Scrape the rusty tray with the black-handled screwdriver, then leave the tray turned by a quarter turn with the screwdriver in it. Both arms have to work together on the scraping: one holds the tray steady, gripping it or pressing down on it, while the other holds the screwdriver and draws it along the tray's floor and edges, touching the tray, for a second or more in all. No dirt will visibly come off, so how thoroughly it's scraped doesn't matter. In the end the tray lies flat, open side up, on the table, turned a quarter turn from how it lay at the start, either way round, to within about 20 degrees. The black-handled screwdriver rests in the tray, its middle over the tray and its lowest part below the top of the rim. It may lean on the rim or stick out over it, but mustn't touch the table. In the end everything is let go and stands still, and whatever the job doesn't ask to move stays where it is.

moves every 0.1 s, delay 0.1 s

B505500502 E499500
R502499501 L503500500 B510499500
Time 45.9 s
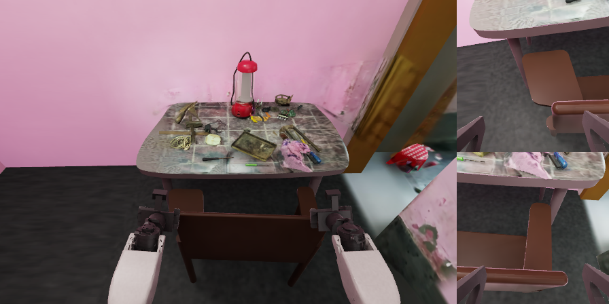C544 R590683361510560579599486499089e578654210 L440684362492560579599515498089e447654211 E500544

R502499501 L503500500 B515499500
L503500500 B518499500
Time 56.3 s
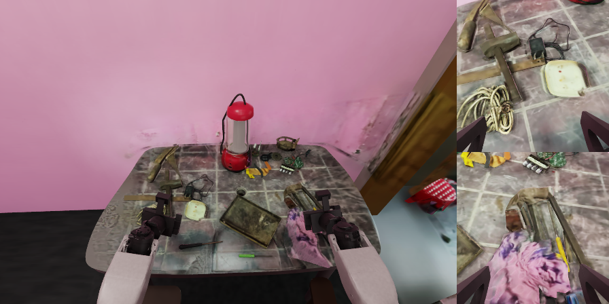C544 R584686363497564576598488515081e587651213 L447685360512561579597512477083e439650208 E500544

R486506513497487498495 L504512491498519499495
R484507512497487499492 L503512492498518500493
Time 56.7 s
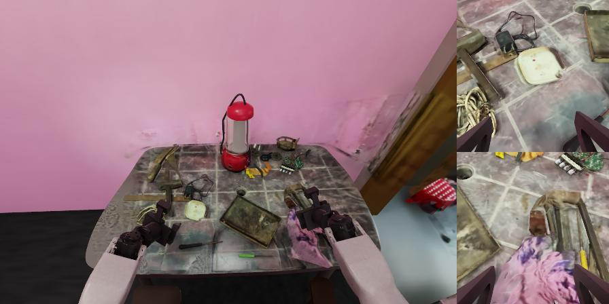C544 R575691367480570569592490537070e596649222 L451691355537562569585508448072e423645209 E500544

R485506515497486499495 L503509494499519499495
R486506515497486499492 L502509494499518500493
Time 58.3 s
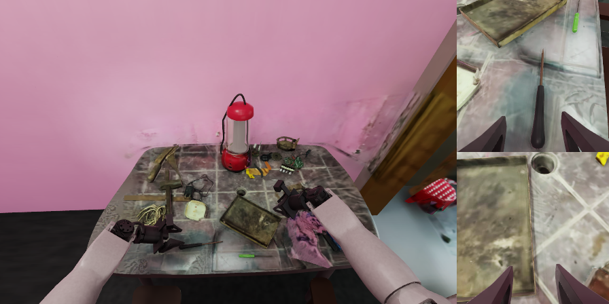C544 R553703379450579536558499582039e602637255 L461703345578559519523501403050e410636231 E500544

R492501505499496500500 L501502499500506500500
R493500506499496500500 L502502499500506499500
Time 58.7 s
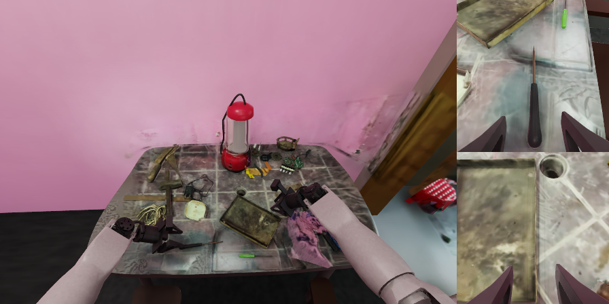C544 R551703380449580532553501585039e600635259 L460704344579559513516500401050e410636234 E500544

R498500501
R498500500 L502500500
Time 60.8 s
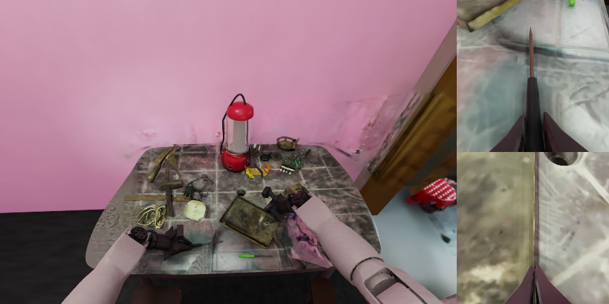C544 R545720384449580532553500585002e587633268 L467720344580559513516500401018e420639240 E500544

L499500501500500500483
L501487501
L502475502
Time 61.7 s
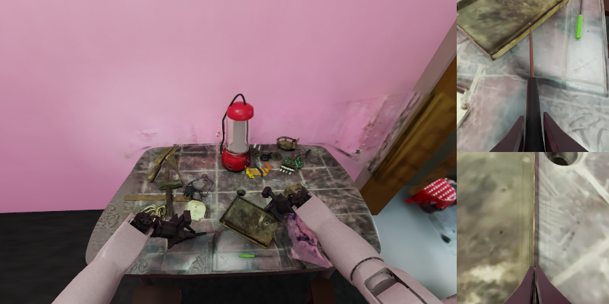C544 R545720384449580532553500585002e587633268 L472704349571568516524498403018e415638236 E500544

L519486511499495507490
L523490517497492511490
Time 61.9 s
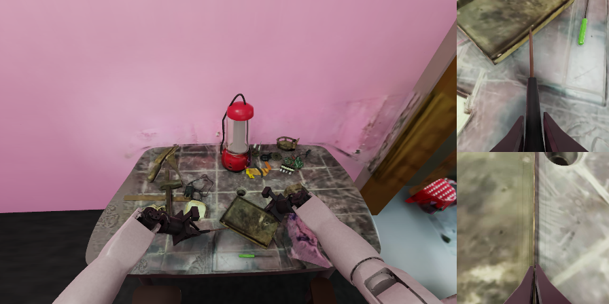C544 R545720384449580532553500585002e587633268 L476701351564574518529498404018e416638237 E500544

L523490515497494509490
L532487517498496506490
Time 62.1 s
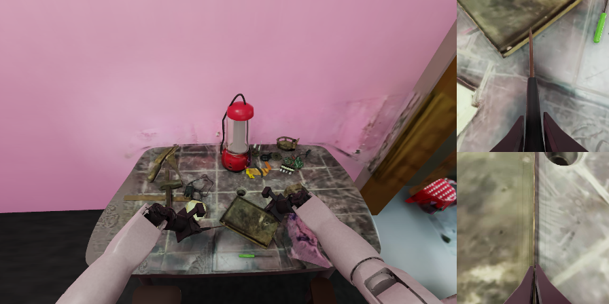C544 R545720384449580532553500585002e587633268 L481700353557580519534498406018e418638240 E500544

L529494520497494509490
L528495522498493509490
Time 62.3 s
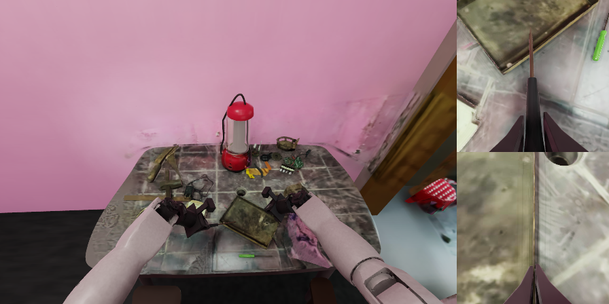C544 R545720384449580532553500585002e587633268 L485699357550584519538498408018e422639244 E500544

L522494514499496504490
L518497510499498503490
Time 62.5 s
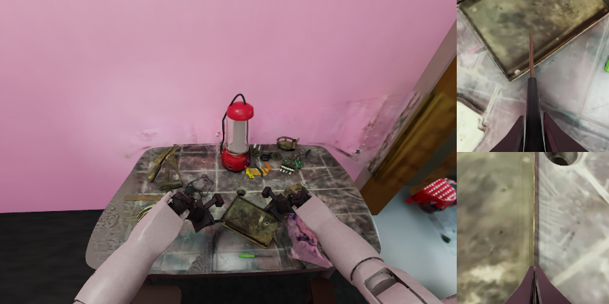C544 R545720384449580532553500585002e587633268 L490698359547586520541499409018e426639247 E500544

L514501510499497504490
L512503510498497504490
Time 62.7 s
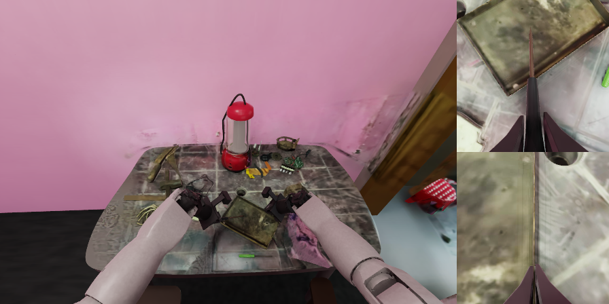C544 R545720384449580532553500585002e587633267 L494699361543588520543499410018e429639250 E500544

L512500510499498503490
L512498509500498502490
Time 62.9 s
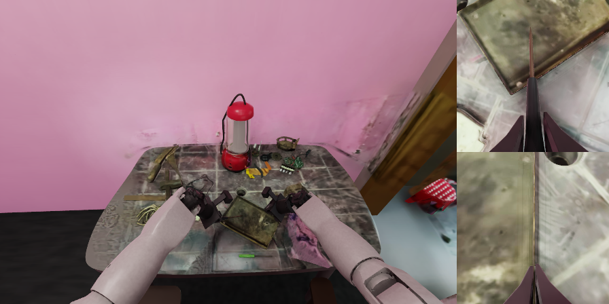C544 R545720384449580532553500585002e587633267 L495699363540589520545499411018e431639252 E500544

L510499506
L508501504499499501490
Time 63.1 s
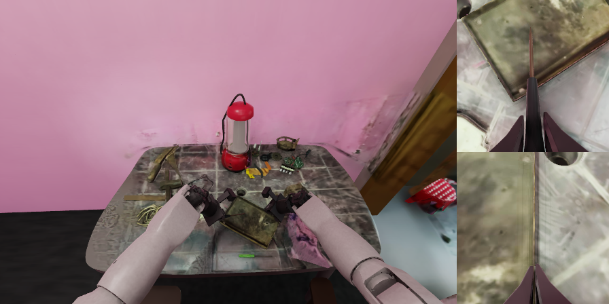C544 R545720384449580532553500585002e587633267 L498698364540589521546500411018e433639253 E500544

L506502504499499502490
L507500505499499502490
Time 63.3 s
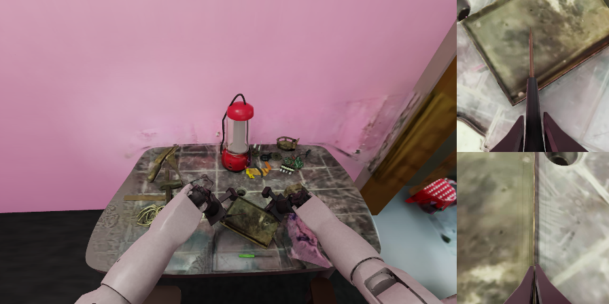C544 R545720384449580532553500585002e587633267 L498699365538590520546500411018e435639255 E500544

L508499505499499501490e514502503
L505499504e512503500
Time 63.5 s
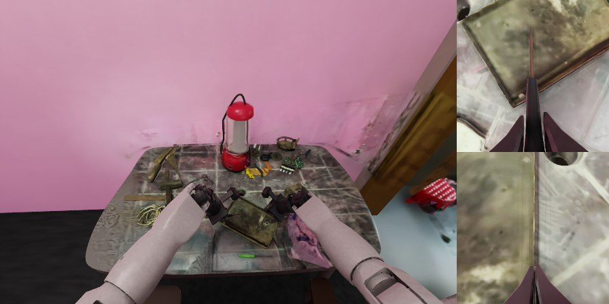C544 R545720384449580532553500585002e587633267 L499699366536591520547501412018e437639256 E500544

L505500500
L502502498
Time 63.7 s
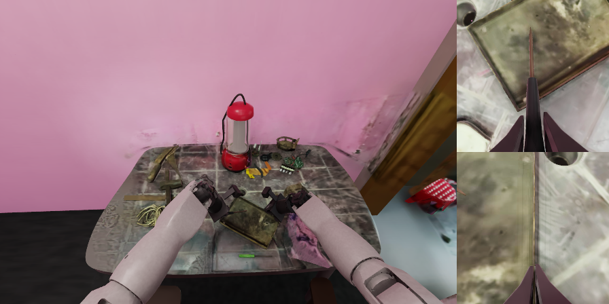C544 R545720384449580532553500585002e587633267 L501698367537591521547501412018e439639256 E500544

L500502498
L499502498
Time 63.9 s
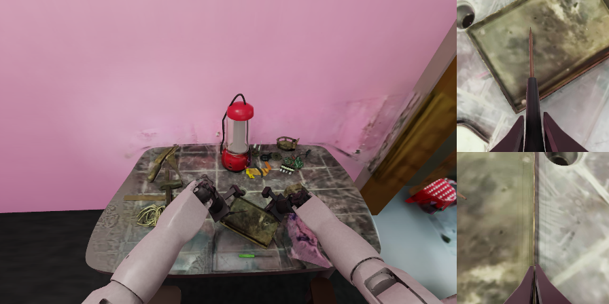C544 R545720384449580532553500585002e587633267 L501698367537591520547500412018e439639256 E500544

L499502499
hold
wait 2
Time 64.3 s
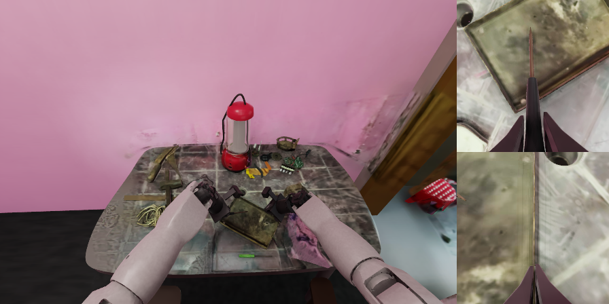C544 R545720384449580532553500585002e587633267 L501698367537591520547500412018e439639256 E500544

hold
L499507498
L498515497500499500490
L498520496
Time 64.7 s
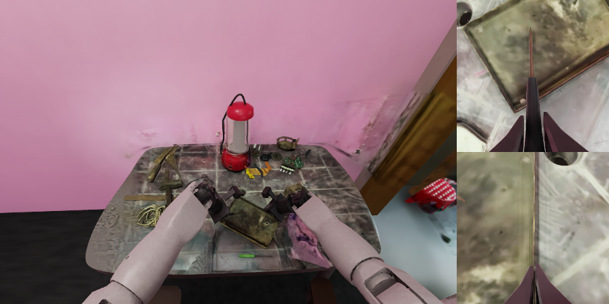C544 R545720384449580532553500585002e587633267 L500700366537591520547500412018e439639255 E500544

L498521496
L494512501
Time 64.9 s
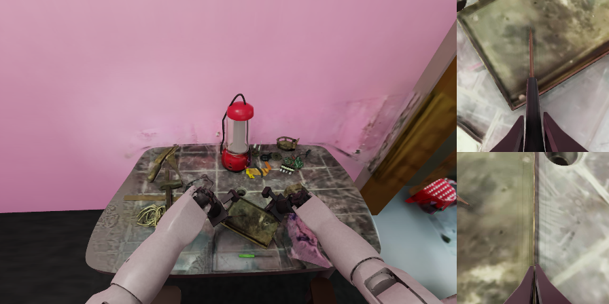C544 R545720384449580532553500585002e587633267 L499705365536591520548500412018e440640254 E500544

L488506506
L481505510
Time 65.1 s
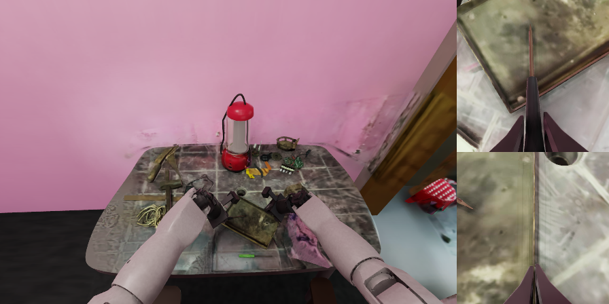C544 R545720384449580532553500585002e587633267 L499706365538590520547500412018e440640254 E500544

L477504512e499498505
L474503514e498497505
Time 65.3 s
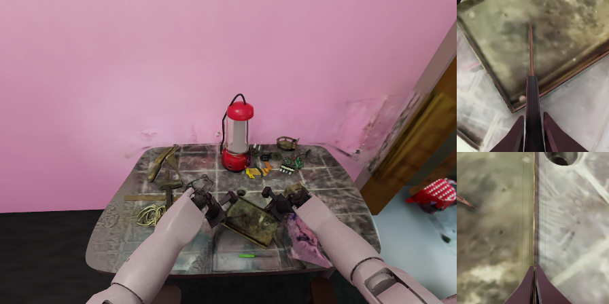C544 R545720384449580532553500585002e587633267 L495707367539590519547499411018e440640255 E500544

L475504513
L480504511
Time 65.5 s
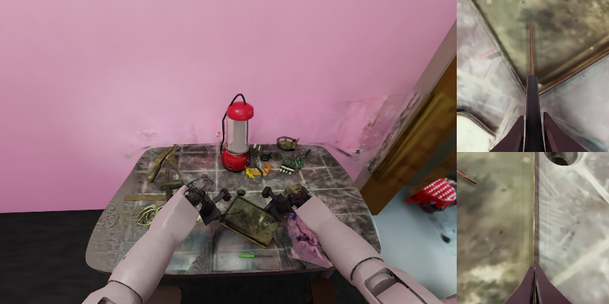C544 R545720384449580532553500585002e587633267 L490708370538590520548499412018e439639257 E500544

L481503511
L494503508
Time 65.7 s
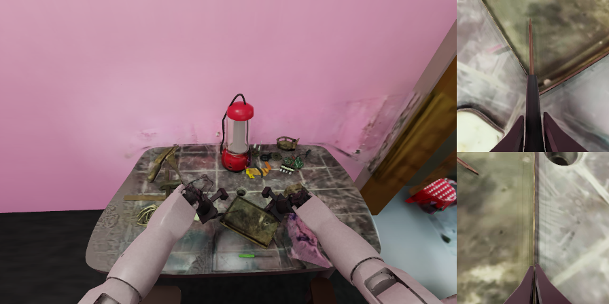C544 R545720384449580532553500585002e587633267 L488708371538590519547499412018e439638258 E500544

L509503506
L522503504
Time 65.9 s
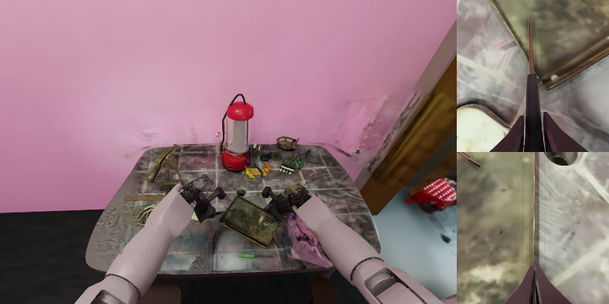C544 R545720384449580532553500585002e587633267 L486709373537591520548499412018e439638259 E500544

L529503503
L535503502
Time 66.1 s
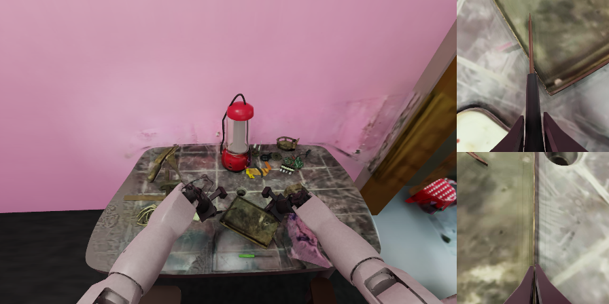C544 R545720384449580532553500585002e587633267 L491710374537591520548500412018e442638260 E500544

L533502503
L527502504
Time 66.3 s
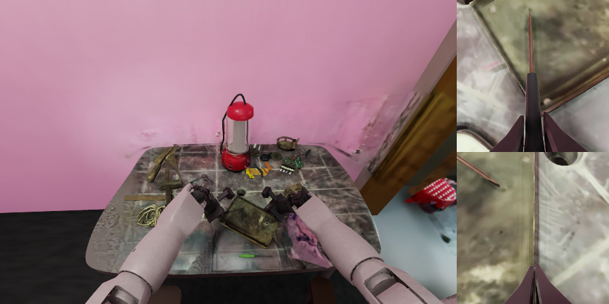C544 R545720384449580532553500585002e587633267 L498711374537591520548499412018e446638261 E500544

L524502504
L513501508
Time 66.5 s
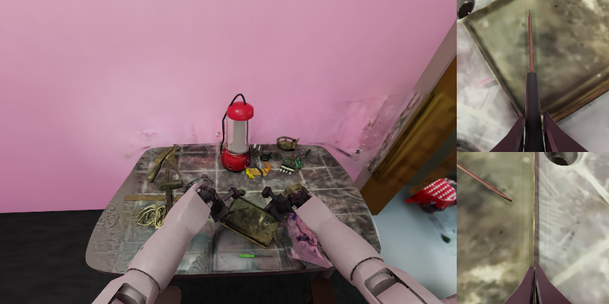C544 R545720384449580532553500585002e587633267 L501711374537591520548499412018e449638262 E500544

L502501512
L492500513
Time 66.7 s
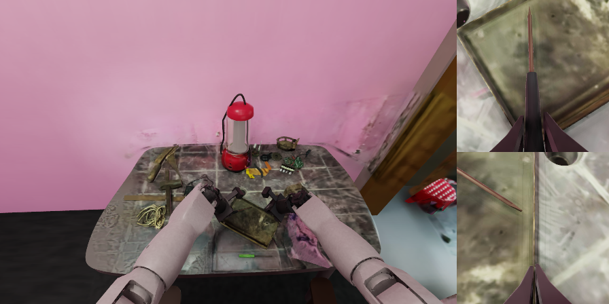C544 R545720384449580532553500585002e587633267 L504712375538591519548499412018e452637264 E500544

L488500512
L486500511
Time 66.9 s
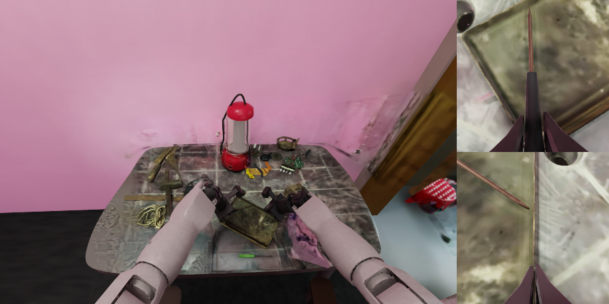C544 R545720384449580532553500585002e587633267 L503712377538591519547499412018e452636266 E500544

L483500512
L482500512
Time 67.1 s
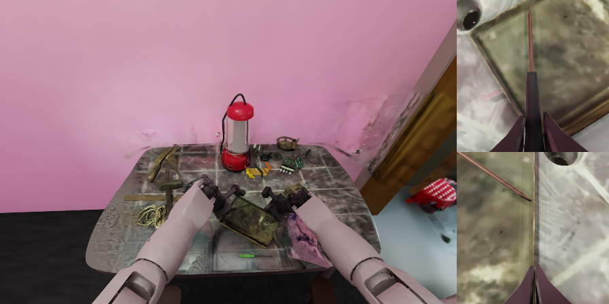C544 R545720384449580532553500585002e587633267 L502712379538591519547499412018e452635267 E500544

L481500512
L484500510
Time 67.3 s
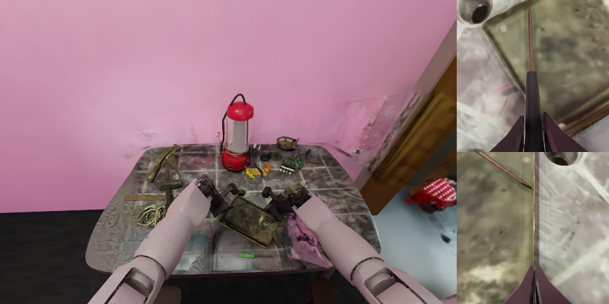C544 R545720384449580532553500585002e587633267 L498713381537591519547499412018e452634269 E500544

L487501508
L495500503
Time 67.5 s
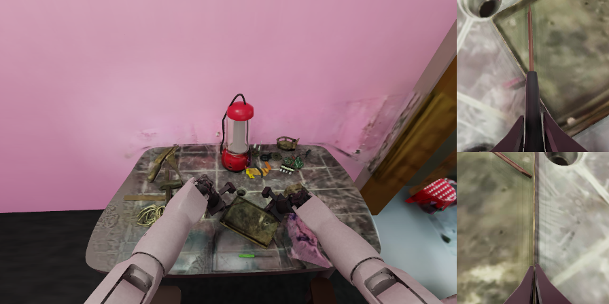C544 R545720384449580532553500585002e587633267 L496713382537591520547499412018e451633269 E500544

L502500499
L506501495
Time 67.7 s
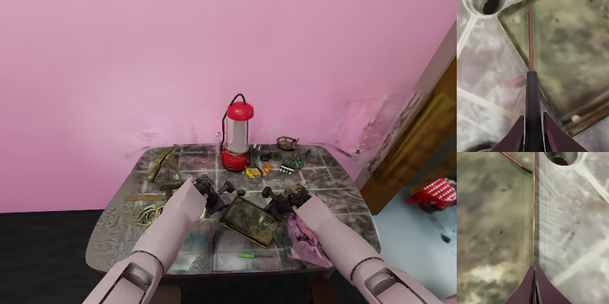C544 R545720384449580532553500585002e587633267 L495713383537591520548499412018e451633270 E500544

L510501494
L512502493
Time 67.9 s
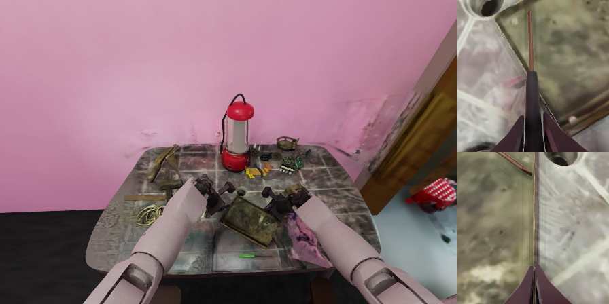C544 R545720384449580532553500585002e587633267 L496713381537591520548499412018e451634269 E500544

L512502493
L511502492
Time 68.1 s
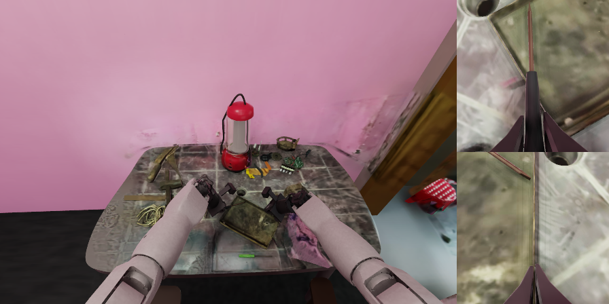C544 R545720384449580532553500585002e587633267 L497713381537591520548500412018e451634268 E500544

L513503491
L513503492
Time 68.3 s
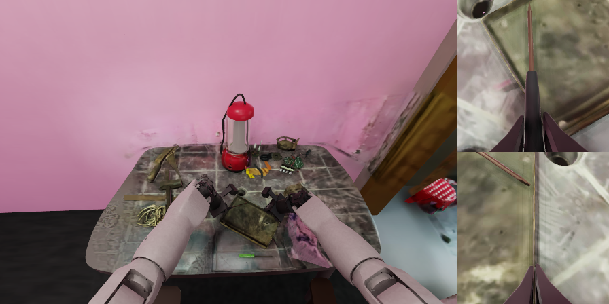C544 R545720384449580532553500585002e587633267 L499714379537591520548500412018e452635267 E500544

L512503493
L507493496
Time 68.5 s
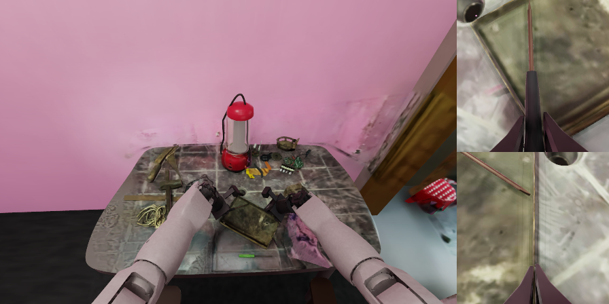C544 R545720384449580532553500585002e587633267 L501714378537591520548499412018e452636266 E500544

L503483498
L501473501
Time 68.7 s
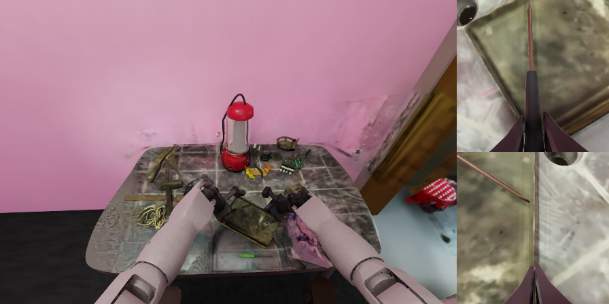C544 R545720384449580532553500585002e587633267 L503713377537591519548499412018e452636265 E500544

L498467503
R501489499500502500498 L492478500502497500490
